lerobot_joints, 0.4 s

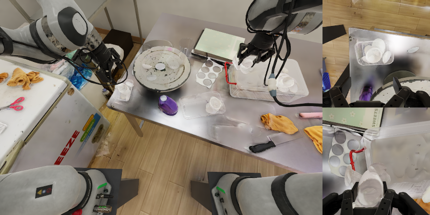R joints -3 7 -6 -124 3 130 1, 543 -392 169, -1 2 -100, -22 -98 -1, 54. L joints 13 -1 -18 -137 -23 132 -69, 473 211 158, -5 -27 -96, 98 -18 0, 89. Camera 52 -16 688, 44 3 -90, 3 -100 -2
{"right_j1.pos": -3.3, "right_j2.pos": 7.4, "right_j3.pos": -6.4, "right_j4.pos": -123.8, "right_j5.pos": 2.6, "right_j6.pos": 129.8, "right_j7.pos": 1.1, "right_grip.pos": 61, "left_j1.pos": 13.4, "left_j2.pos": -1.1, "left_j3.pos": -18.0, "left_j4.pos": -137.0, "left_j5.pos": -23.1, "left_j6.pos": 131.5, "left_j7.pos": -68.6, "left_grip.pos": 99}

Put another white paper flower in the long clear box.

{"right_j1.pos": -0.4, "right_j2.pos": 0.6, "right_j3.pos": -5.4, "right_j4.pos": -132.8, "right_j5.pos": 1.1, "right_j6.pos": 133.1, "right_j7.pos": 26.5, "right_grip.pos": 15, "left_j1.pos": 13.4, "left_j2.pos": -1.1, "left_j3.pos": -18.0, "left_j4.pos": -137.0, "left_j5.pos": -23.1, "left_j6.pos": 131.5, "left_j7.pos": -68.6, "left_grip.pos": 100}
